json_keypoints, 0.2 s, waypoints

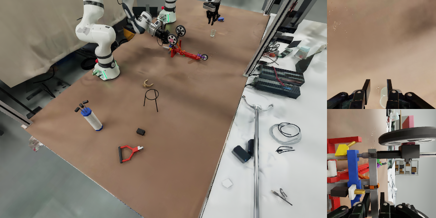R 312 -23 113, 97 -2 -25, 25 0 97, 22. L 525 321 170, 0 0 -100, -93 36 0, 31. Camera 855 -1124 852, -29 49 -82, 87 49 -2
{"right": {"points": [196.2, -20.6, 143.2, 307.0, -23.2, 92.6, 317.6, -23.2, 133.3]}, "left": {"points": [525.1, 321.3, 290.2, 501.0, 330.2, 170.2, 548.8, 312.0, 170.2]}}

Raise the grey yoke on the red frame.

{"right": {"points": [196.0, -20.3, 142.9, 309.6, -22.9, 103.0, 314.7, -22.9, 122.7]}, "left": {"points": [526.2, 320.9, 291.2, 502.7, 330.1, 171.2, 549.9, 312.2, 171.2]}}
